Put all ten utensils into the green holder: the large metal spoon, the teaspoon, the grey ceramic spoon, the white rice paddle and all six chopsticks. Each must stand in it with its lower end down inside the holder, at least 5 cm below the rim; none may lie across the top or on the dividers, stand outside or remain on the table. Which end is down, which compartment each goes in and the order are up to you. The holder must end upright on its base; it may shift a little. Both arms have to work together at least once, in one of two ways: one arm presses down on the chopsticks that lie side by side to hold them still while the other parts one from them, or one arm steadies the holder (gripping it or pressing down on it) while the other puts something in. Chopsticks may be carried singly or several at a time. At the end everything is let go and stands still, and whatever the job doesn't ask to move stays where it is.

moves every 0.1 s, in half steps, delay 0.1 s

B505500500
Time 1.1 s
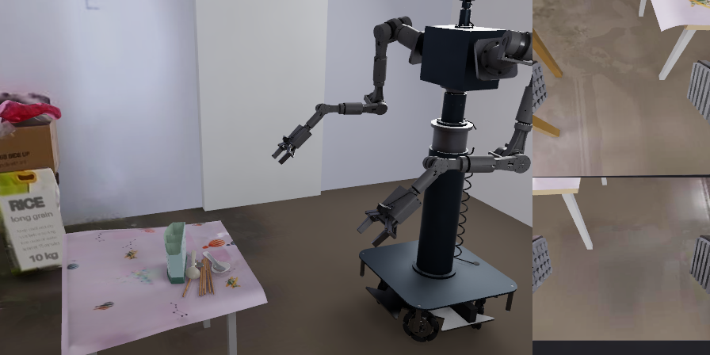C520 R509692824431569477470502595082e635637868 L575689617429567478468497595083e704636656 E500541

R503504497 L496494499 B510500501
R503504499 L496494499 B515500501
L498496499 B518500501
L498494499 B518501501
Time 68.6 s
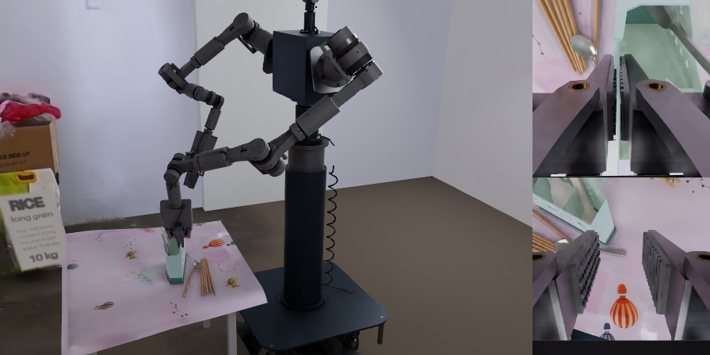C520 R427679707467590471446507584028e411597790 L427709653497589545400500491002e495610599 E500560

R503582493502546462500e528538505
R504586491502552458500e533542504
R504586489499558454500e536544506
R503584488497566454500e540546507
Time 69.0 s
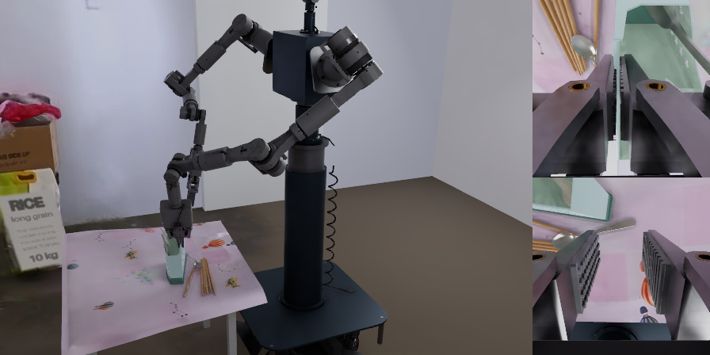C520 R427697705487597480483518597028e417605791 L427709653497589545400500491002e495610599 E500560

R500582489495570453500e543544506
R496578490495574453500e542542508
R486574497494574457500e542538508
R482570502494572461500e541536510
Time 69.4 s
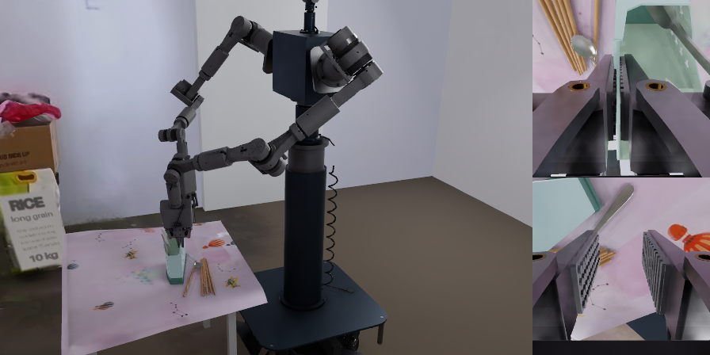C520 R426714702511596475542518589028e426614792 L427709653497589545400500491002e495610599 E500560

R478566511497568464500e538530507
R477558515497560471500e534526507
R477550519498550478500e527520507
R484538519500538485500e519514506
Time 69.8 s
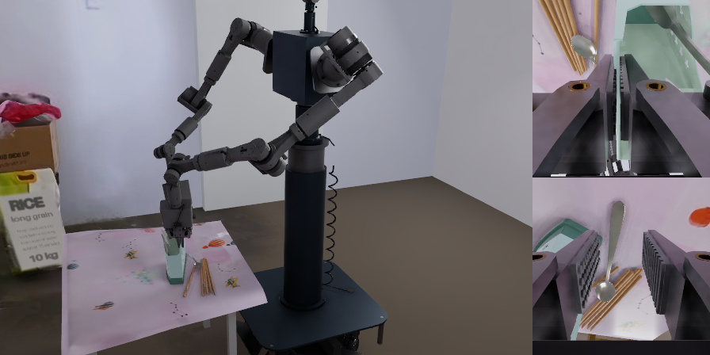C520 R421727704519591464582505558028e433620794 L427709653496589545400500491002e495610599 E500560

R492522514501522492500e511508504
R498510506501508496500e504504501
hold
hold
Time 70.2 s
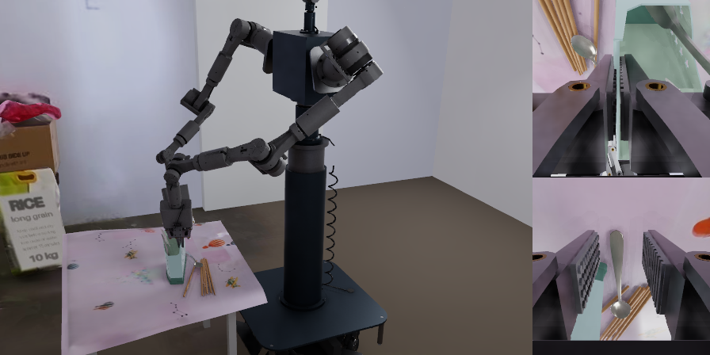C520 R420732707519590462589500545028e436622794 L427709653496589545400500491002e495610599 E500560

hold
hold
R506510485
R510518474
R512518475498498499500
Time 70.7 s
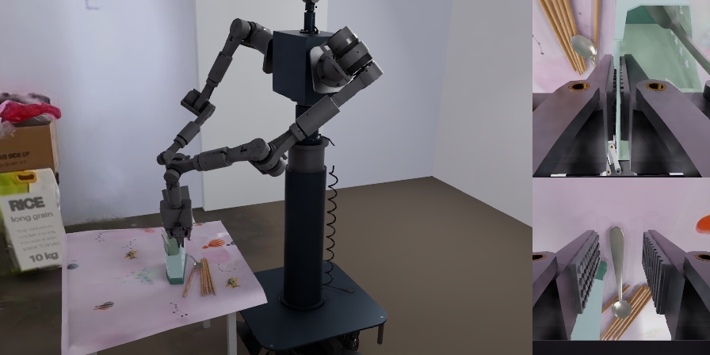C520 R421733705520590462589500545028e436622792 L426709653497589545400500491002e495610599 E500560

R507512481
R506508485500500500496
R506508485
R505508487
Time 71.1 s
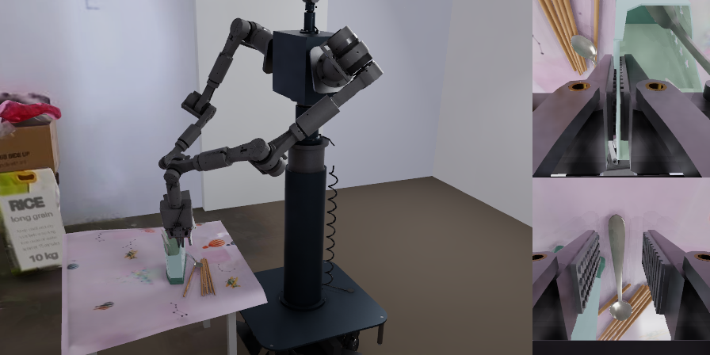C520 R423736701520590461589500546026e438623787 L427709653497589545400500491002e495610599 E500560

R504506491
R504506491
R502506490
R503504493500498500500
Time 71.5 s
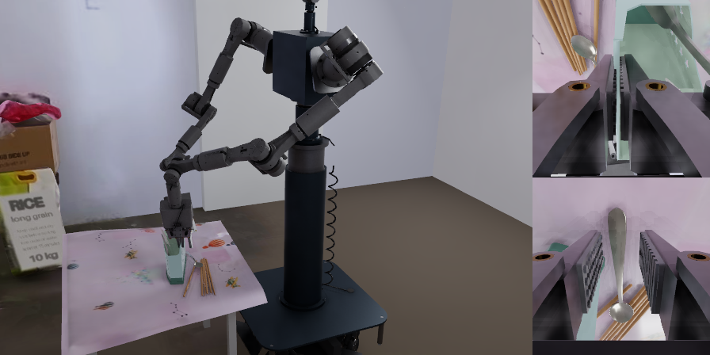C520 R424738699520590461589500545024e438623784 L426709653497589545400500491002e495610599 E500560

R503504493
R502504494
hold
hold
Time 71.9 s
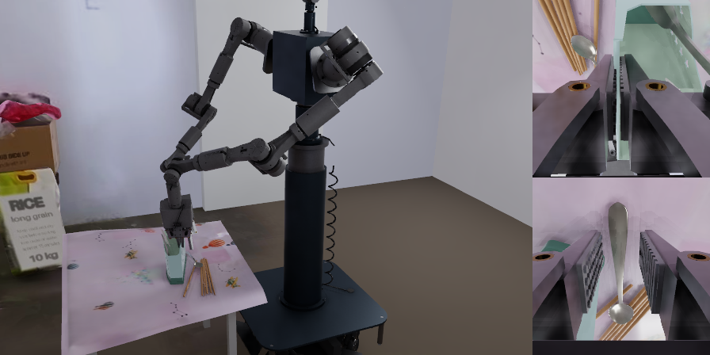C520 R424738698520590461589500546024e439623781 L426709653497589545400500491002e495610599 E500560

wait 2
R498504499
R496508499
R497508501
R498506499
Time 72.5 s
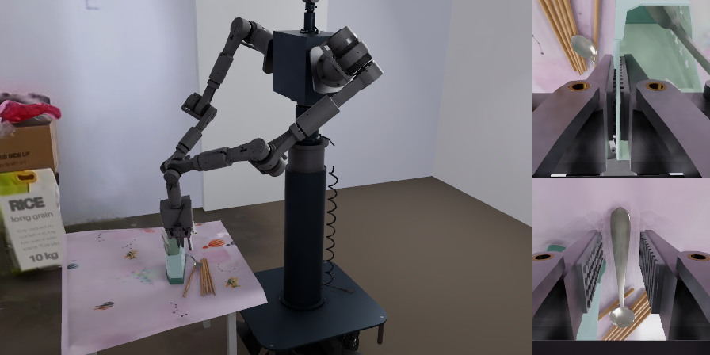C520 R423740698520590461589500546024e439623780 L426709653497589545400500491002e495610599 E500560

R500504500
R500502500
R500504500
R500504500
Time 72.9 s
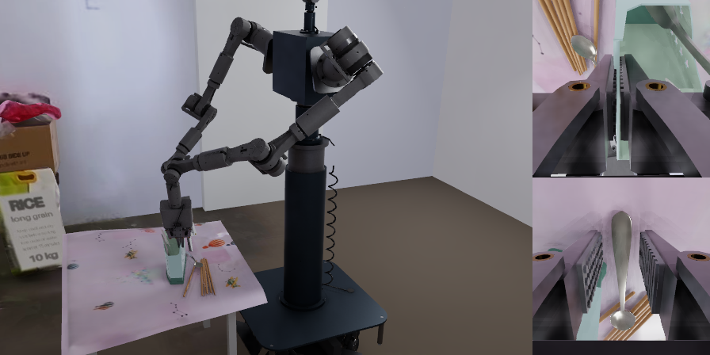C520 R423740698520590461589500546024e439623779 L426709653497589545400500491002e495610599 E500560

R500504500
hold
R500504500
R500500500
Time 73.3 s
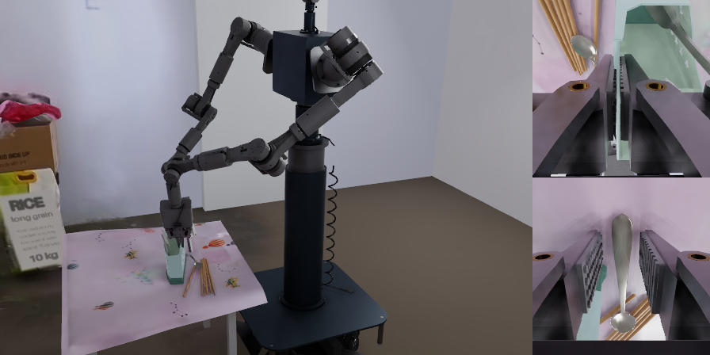C520 R423741698520590461589500546024e439623779 L426709653497589545400500491002e495610599 E500560

R500500500
hold
R499500502
hold
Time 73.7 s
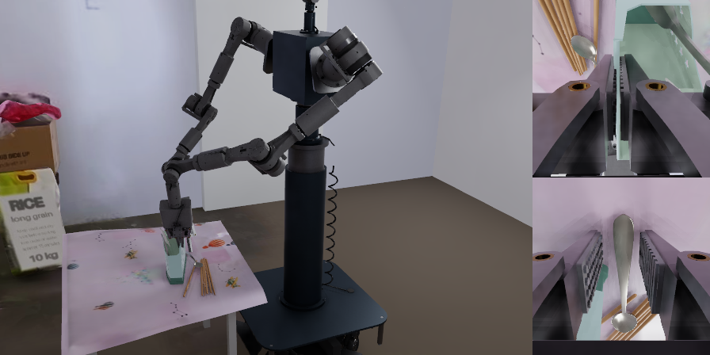C520 R423741698520590461589500546024e439622778 L426709653497590544400501492002e495610599 E500560

hold
R500502500
R500502500500500500476
R501500498500500500476
R500500500500500500487
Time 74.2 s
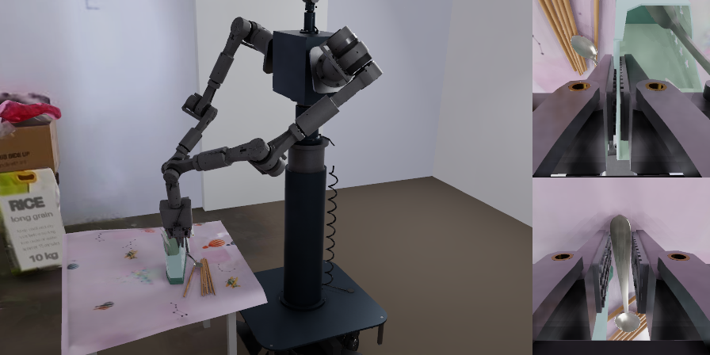C520 R422741697519590461589501546013e439622778 L426709653497590544400501492002e495610599 E500560

R500498500500500500489
R502500501500500500489
R500502500500500500489
hold
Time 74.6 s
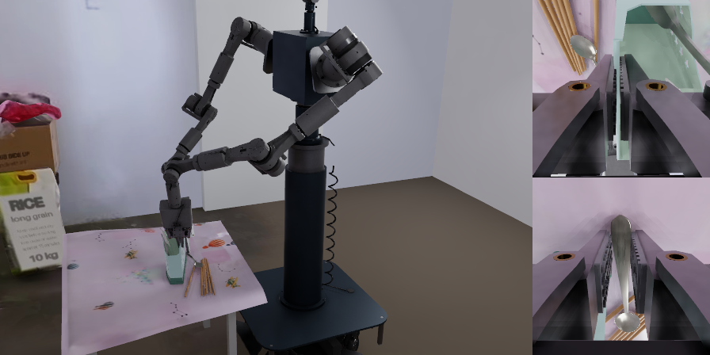C520 R422741697520590461589500546012e439622779 L426709653497590544400501492002e495610599 E500560

hold
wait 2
R503476508500498504490
R508452514502494507490
R507444516504486517490
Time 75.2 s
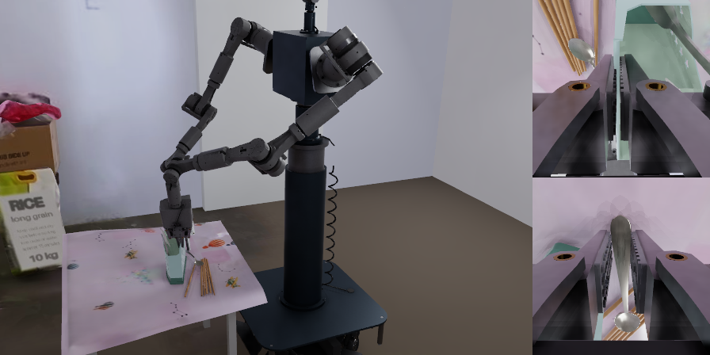C520 R423737698518590461589502546012e438622783 L426709653497590544400501492002e495610599 E500560

R505444515507480526490
R506446511505476530490
R506448507505478530490
R507448505506478528490
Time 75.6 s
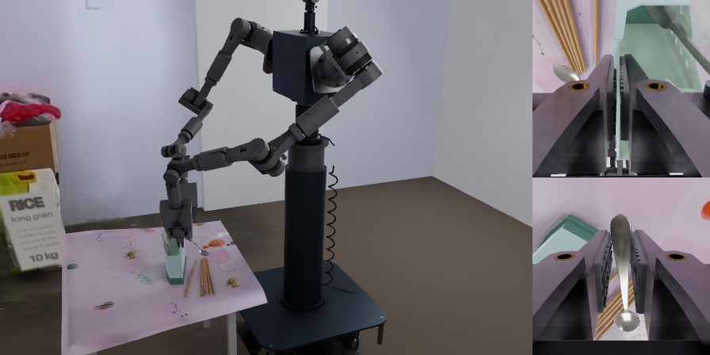C520 R424726701505595468579515559012e434620794 L426709653497590544400501491002e495610599 E500560

R506446500506476528490
R506446496505478530490
R509446493505478530490
R511448489506478528490
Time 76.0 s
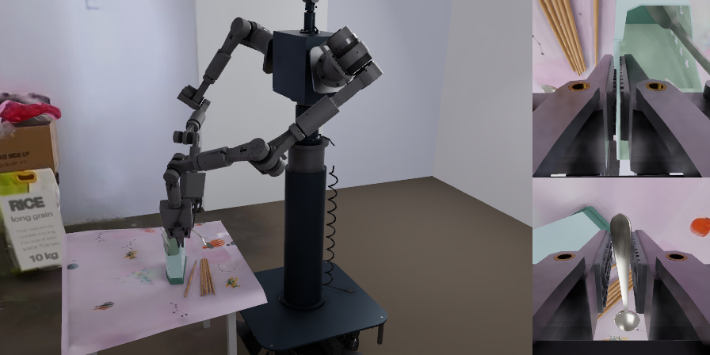C520 R426715702489596473563528573012e431618795 L426709653497590544400501491002e495610599 E500560

R507448488506478528490
R508448484506478528490
R510448480506478528490
R508448475506478528490
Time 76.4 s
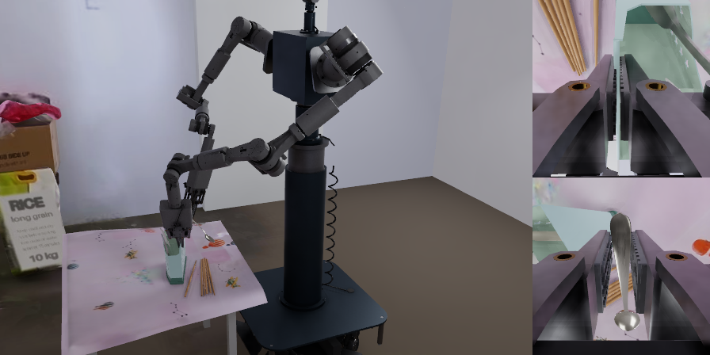C520 R427703700472593475542535583012e430617790 L426709653497590544400501491002e495610599 E500560

R507450472506478528490
R508452469506478528490
R506454468506478528490
R505456465506478528490
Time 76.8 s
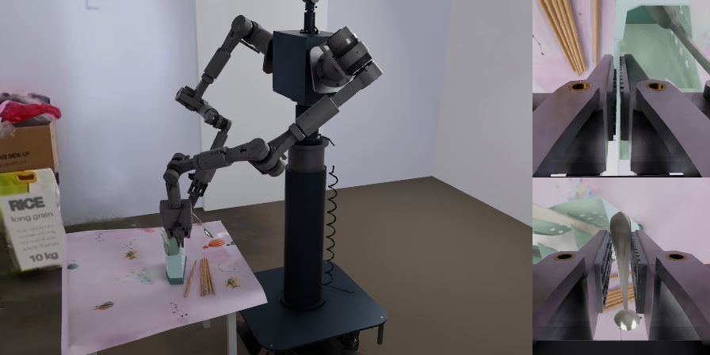C520 R428693695456586474520537591012e430615780 L426709653497590544400501491002e495610599 E500560

R504456463506478528490
R501458460506478528490
R498460461506478528490
R496460460506478528490
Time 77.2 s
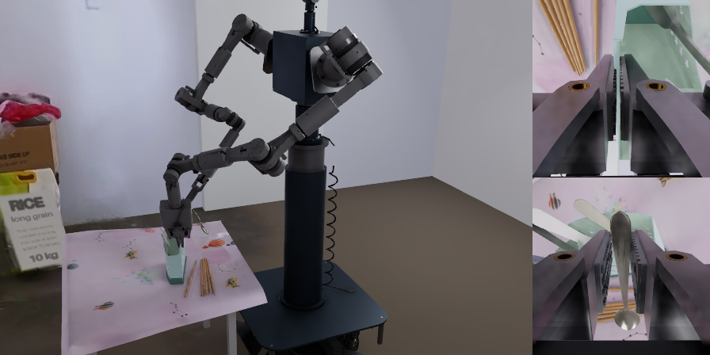C520 R428683687443576469496535594012e431613769 L426709653497590544400501491002e495610599 E500560

R495460459506478528490
R492462460506478528490
R489462461506478528490
R487462463508478529490
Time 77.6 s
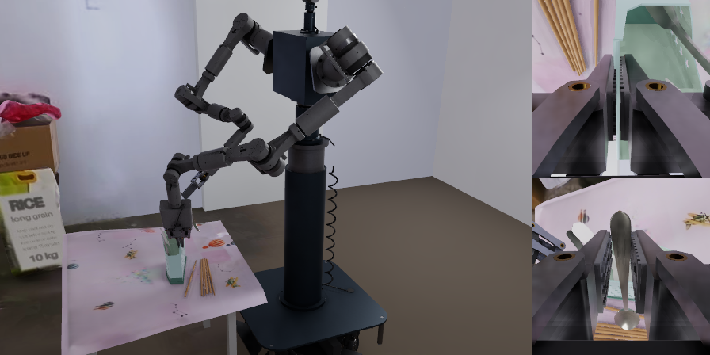C520 R426674678433564462473527593012e431610761 L426709653497590544400501491002e495610599 E500560

R483462461508478529490
R482462465506478528490
R479462470506480528490
R482470480505484521490
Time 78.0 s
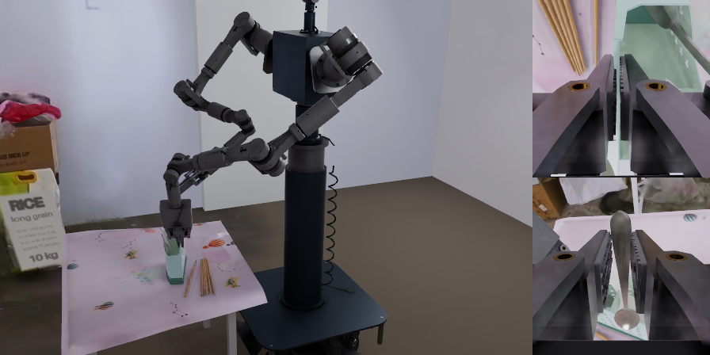C520 R422666671427551454454513588012e430605755 L426709653497590544400501491002e495610599 E500560

R486478486503488514490
R492490493502496507490
Re503506503
hold
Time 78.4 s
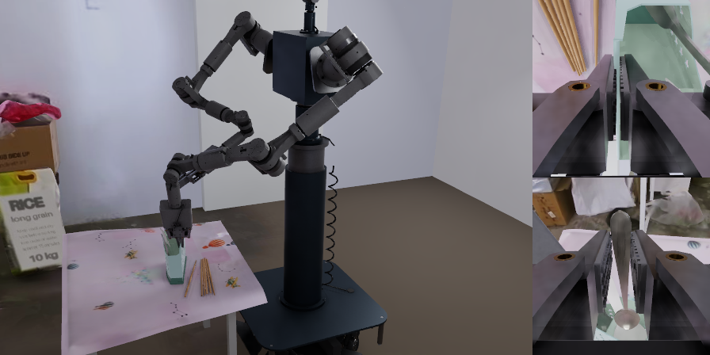C520 R420662668426545450447507585012e428602753 L426709653497590544400501491002e495610599 E500560

hold
hold
hold
R500518500
R502538501
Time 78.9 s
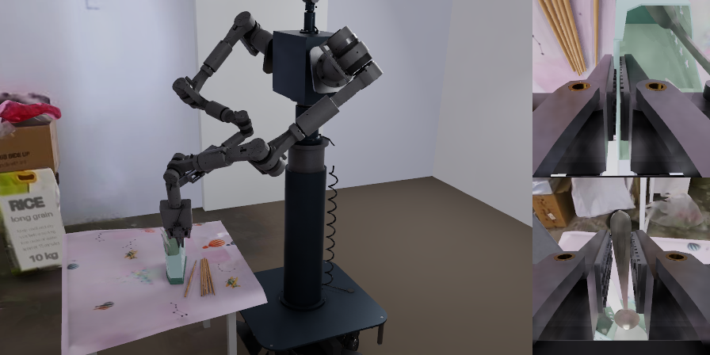C520 R420662668426544450447507585012e429603754 L426709653497590544400501491002e495610599 E500560

R501552503
R501558503501500496490
R499564504
R497564503501500496490
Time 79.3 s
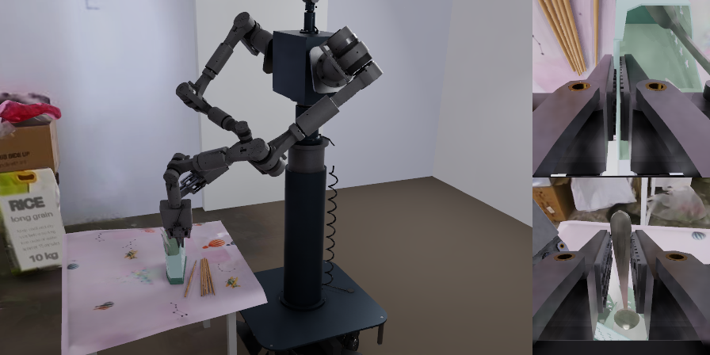C520 R420674668426546450447507584012e432607755 L426709653497590544400501491002e495610599 E500560

R497566503503500493490e521528519
R495560502503500493490e521526519
R496538505
R496530500501502496490
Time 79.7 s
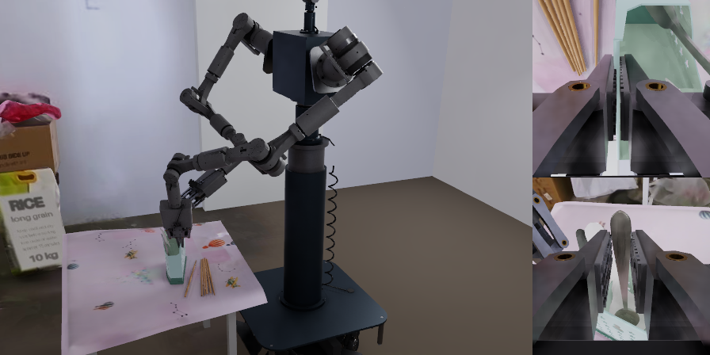C520 R419687668429550450447508584012e436612758 L426709653497590544400501491002e495610599 E500560

R494534498502500494490
R496532500
R496526500501502498490
R496516500
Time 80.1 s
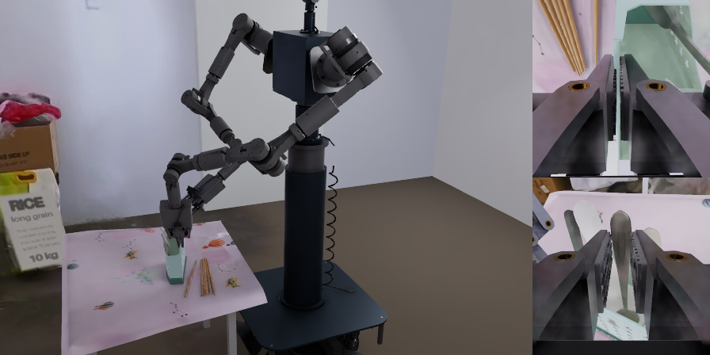C520 R418693668430552451447508585012e437613758 L426709653497590544400501491002e495610599 E500560

R498512499501500498490e506510511
R498512499e507512516
R499514502501500496490
R499512502
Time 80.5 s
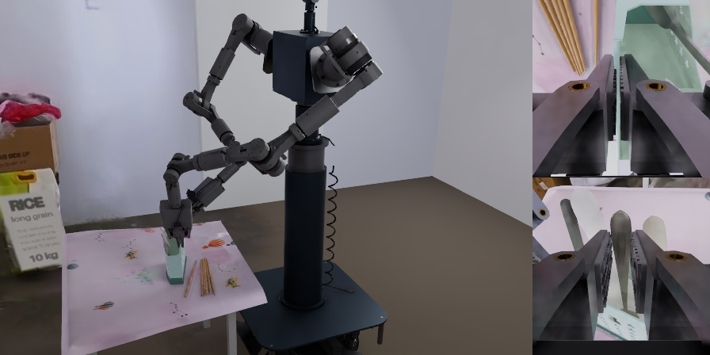C520 R418696667431553451447509584012e439615759 L426709653497590544400501491002e495610599 E500560

R497510501
R498510499
R497510501
R498506499
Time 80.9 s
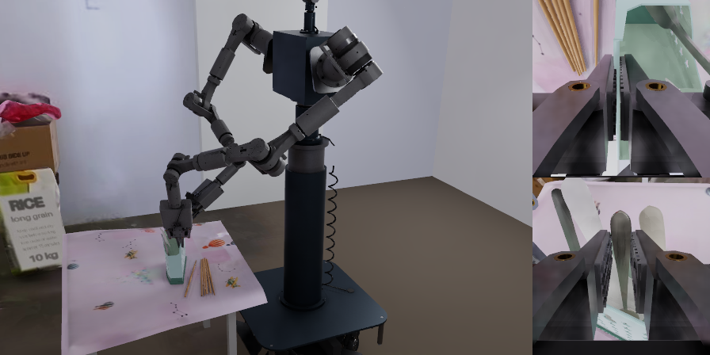C520 R417698667431554452447509584012e440616760 L426709653497590544400501491002e495610599 E500560

hold
Re503506510
Re503506510
hold
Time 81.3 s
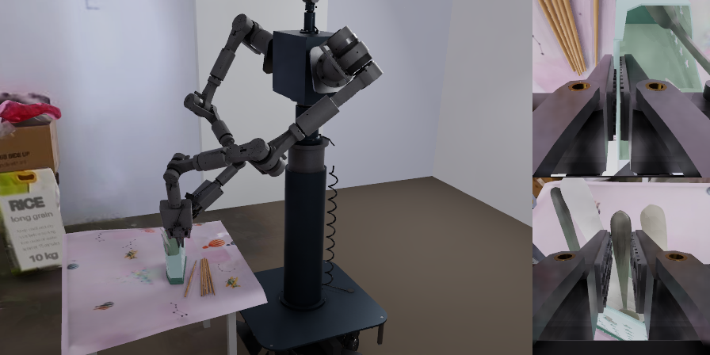C520 R417699667431554452447509585012e440616760 L426709653497590544400501491002e495610599 E500560

hold
hold
R499500502501500498514
R500500500501500498514
R500500500500500500513
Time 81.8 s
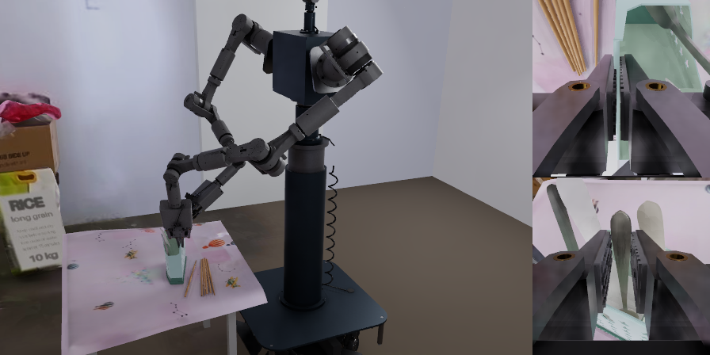C520 R417699668431555452448509585016e440616760 L426709653497590544400501491002e495610599 E500560

R502500501500500500505
hold
hold
hold
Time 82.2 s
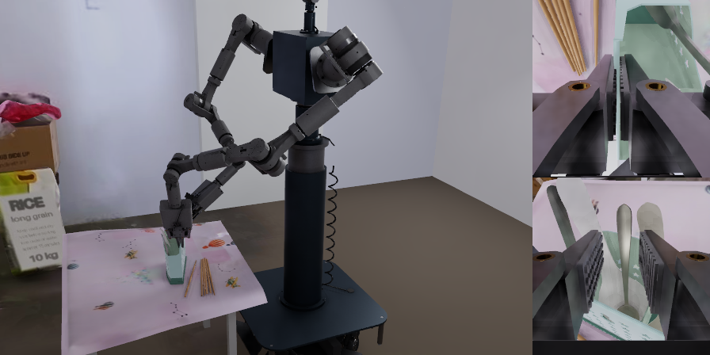C520 R417699667431555452448509585024e440616761 L426709653497590544400501491002e495610599 E500560

R515488512 L500500500500500500520
R530474523 L499500502500500500520
R531468536500500500505 L500486496500500500518
R527464547500500500505 L500474489499500502506
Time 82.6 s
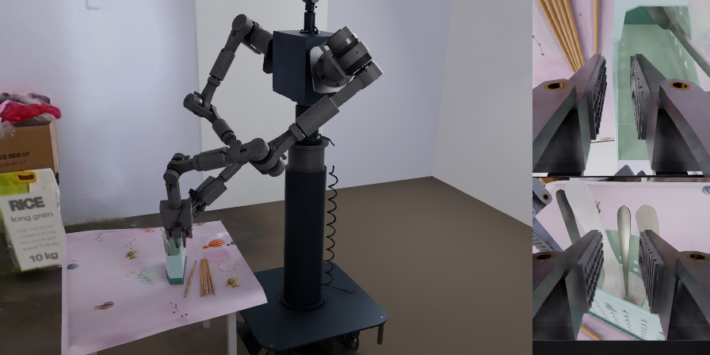C520 R421695670431554452448509585024e439617763 L427709653497589545400501491018e495610598 E500560

R523468546 L500474489
R527460558500500500507 L509460471500502500508
R531450575500500500507e480504557 L516444455500502500508
R524460563501498498510e485504550 L516456455502500501517
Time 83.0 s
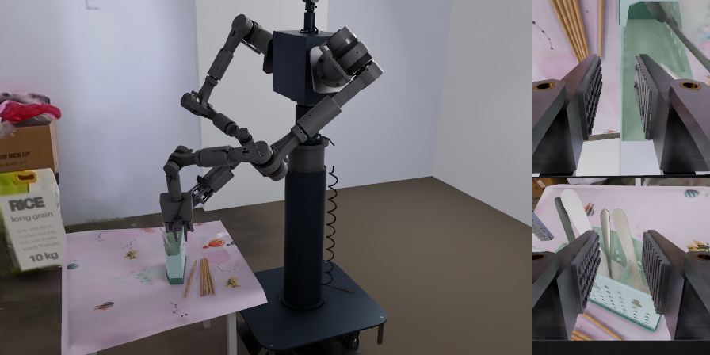C520 R427686683431554452448509585029e435617770 L428701649497589545400500492023e497610590 E500560

R517474545499500497507 L515476463500498500513
R513480533498500499505 L512484470500498500509e513494462
R511484526 L511486478e510494470
R509486521 L508488480
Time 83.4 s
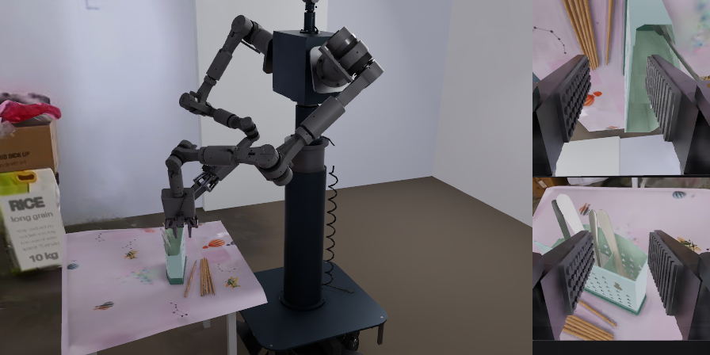C520 R430680692432555452448509585036e433617777 L431695641496589545400500491036e501609580 E500560

R505494510 L504494491
R503494508 L503496493500500500507
R504492512 L504494491500500500507
R505494510 L504494491500500500506
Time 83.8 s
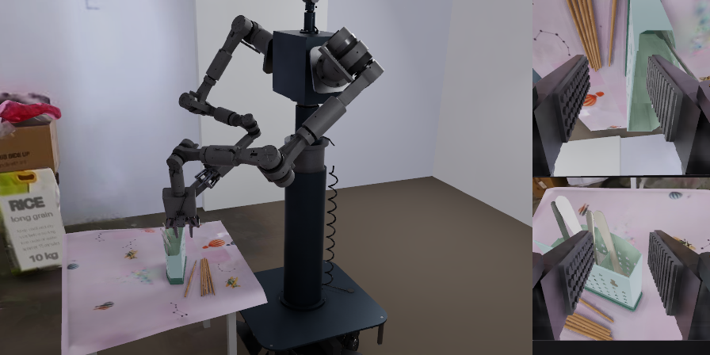C520 R431678695432555452448510585036e432617779 L432693639497589545400500492039e502609578 E500560

R503494508 L503496493
R503494508 L502496494
R503496508e495494491 L504496495
R503496508e494492489 L503496493
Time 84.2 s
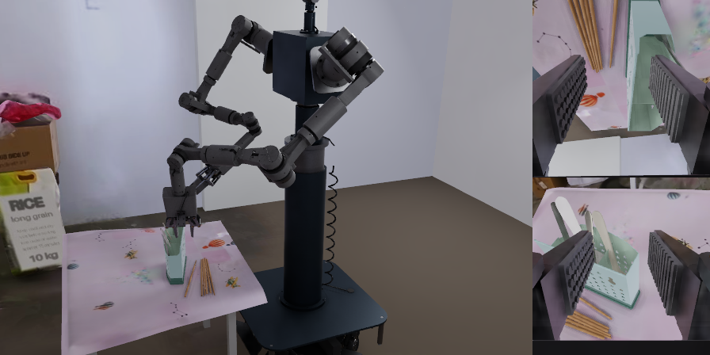C520 R432677697432555452448509585036e432617780 L433692637497589545400500492041e503609576 E500560

R502494505 L502496494
R501496503
hold
hold
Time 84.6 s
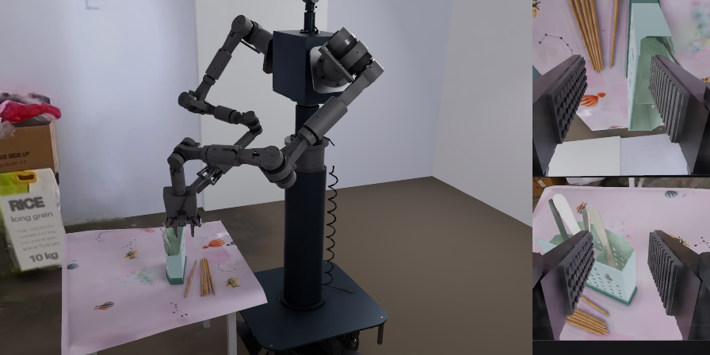C520 R433677699432555452448509585036e431616779 L433692637496589545400500492041e504609576 E500560

hold
L510528495493498497500e503508510
L536596486475492492500e511526532
L566656481461488489500e521542556
L582666483456492491500e527548569
L573636490462498498500e528544565
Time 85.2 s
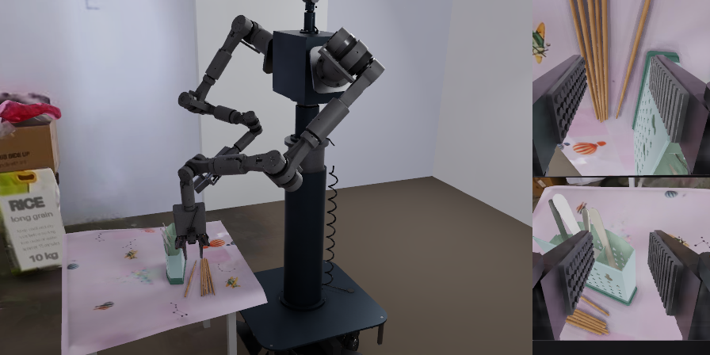C520 R433677699432555452448509585036e431616779 L442715632499597524401503484041e506614582 E500560

L548582499476500501500e522528543
L525530503492502499500e508510518
L506506502
hold
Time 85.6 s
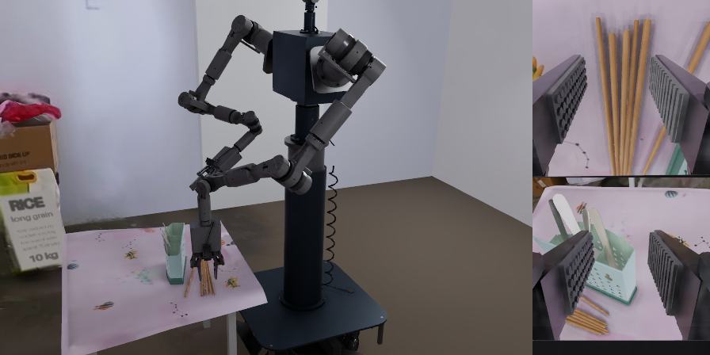C520 R433677699432555452448509585036e431616779 L451730632499600510401501484041e510620591 E500560

hold
hold
hold
L504514506500500500473
L506526511500500500473
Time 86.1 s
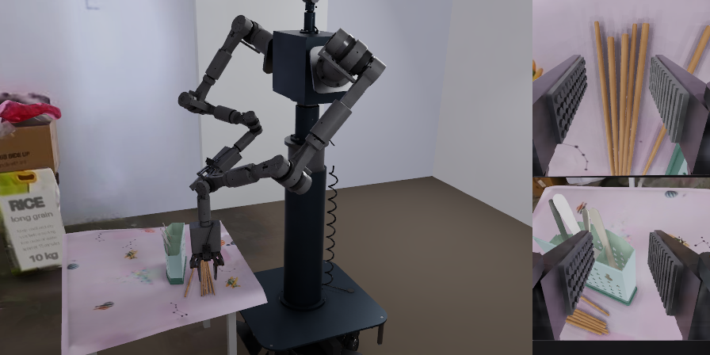C520 R433677699432555452448509585036e431616779 L450730631499600509401501483038e510620591 E500560

L506526513500500500481
L505518510
L505514504500502500496
L503514503500502500493
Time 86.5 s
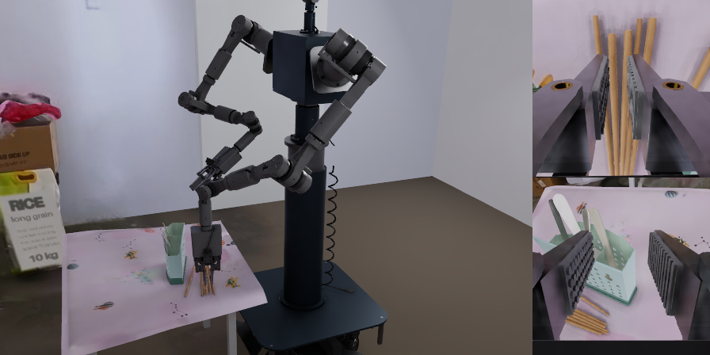C520 R433677699432555452448509585036e431616779 L451735633499600509401500483011e510621595 E500560

L503512503e490494503
L503510503500500500506e489492500
L501512503497502501506
L501510503498500499506
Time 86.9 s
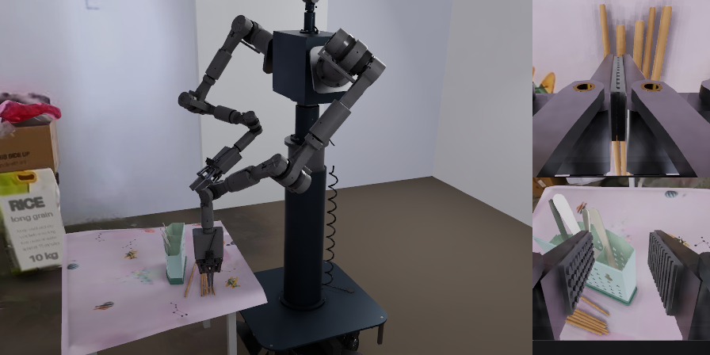C520 R433677699432555452448509585036e431616779 L452738634499600510401501484000e509621596 E500560

L502510501500500500506
L499506502500500500506
L503502499500500500506
L502502501500500500506
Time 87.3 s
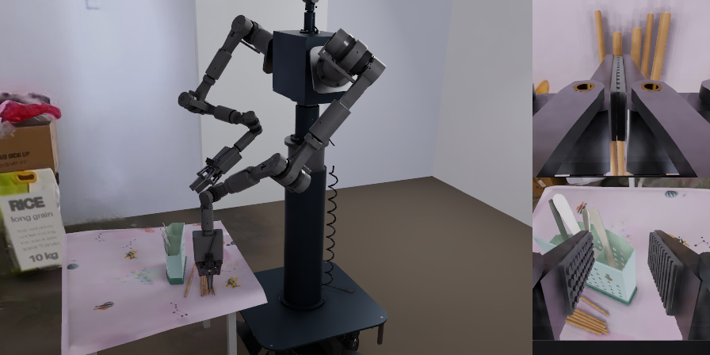C520 R433677699432555452448509585036e431616779 L452739634499600509401500484000e509621597 E500560

L500500500500500500506e493494497
L498500499500500500506e493494495
L499500497500500500506
L500500500500500500506
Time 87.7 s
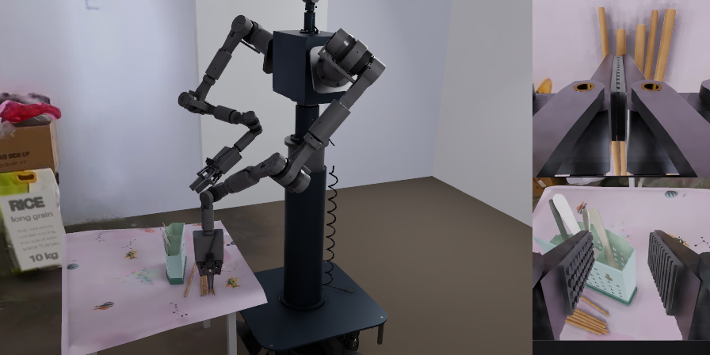C520 R433677699432555452448509585036e431616779 L452740635499600509401500484000e509620597 E500560

L500500500500500500506
L500500500500500500506
L500500500500500500506
L500500500500500500506
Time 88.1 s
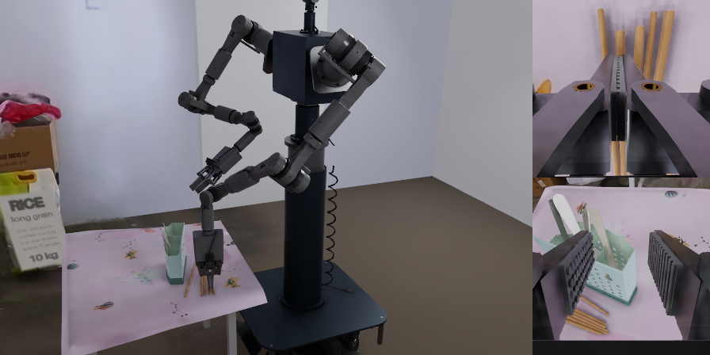C520 R433677699432555452448509585036e431616779 L452740635499600509401500484000e508620597 E500560

L500500500500500500506
L500500500500500500506
L500502500500500500506
L500504500500500500506
L500504500500500500506
L500502500500500500506
L500502500500500500506
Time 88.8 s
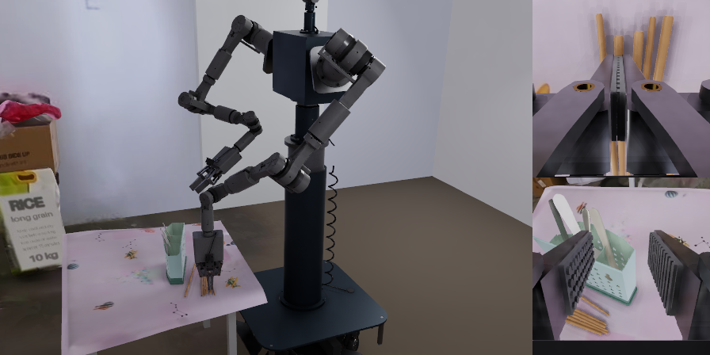C520 R433677699432555452448509585036e431616779 L452740634499600509401500484000e508620597 E500560

L500504500500500500506e490492498
L500504500500500500506e488492497
L498504499500502500506
L500504500500500500506
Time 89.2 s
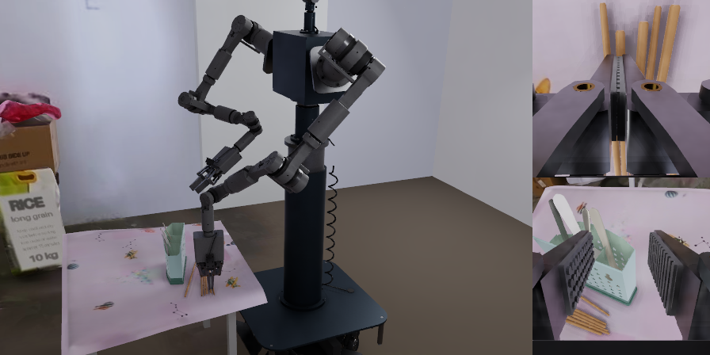C520 R433677699432555452448509585036e431616779 L452741635499600510401501484000e507619597 E500560

L500504500500500500506
L500504500500500500506
L500500500500500500506
L500500500500500500506
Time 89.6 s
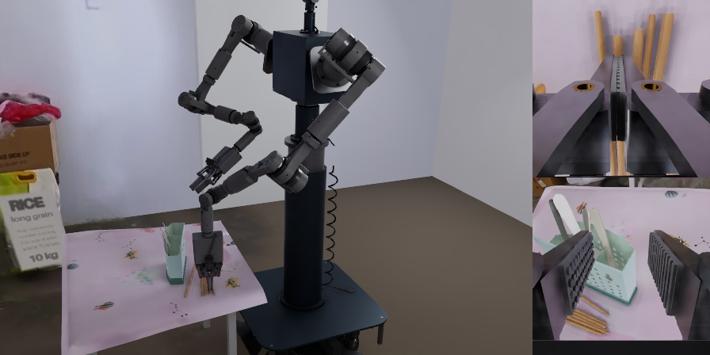C520 R433677699432555452448509585036e431616779 L452741634499600510401500484000e507619597 E500560

L500502500500500500506
L500500500500500500506
L510500502500500500506
L520500504500500500506
L525502501500500500506
